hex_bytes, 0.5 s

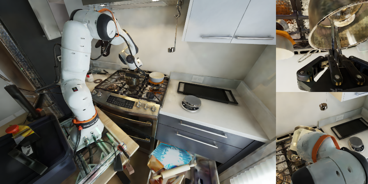R -39 468 1022, 7 66 75, -96 -16 23, 10. Camera 648, -1 59 81, 100 2 0

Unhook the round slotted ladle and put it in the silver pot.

8957E385E7F880580DFFF
